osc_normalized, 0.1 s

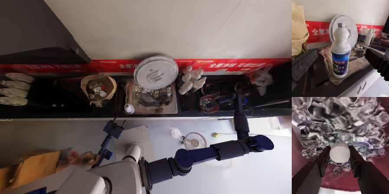R 327 -939 83, 0 -1 -100, 26 -97 1, 27. L 390 -56 210, 74 -68 -5, -68 -74 1, 77. Base. Head -28 47. Camera 280 -252 1050, 28 -7 -96, -24 -97 0

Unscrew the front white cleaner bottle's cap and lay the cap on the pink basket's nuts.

[0.000, 0.002, -0.010, 0.000, 0.000, 0.000, 1.00, 0.000, 0.000, 0.000, 0.000, 0.000, 0.000, -0.90, 0.000, 0.000, 0.000, 0.000, 0.000]
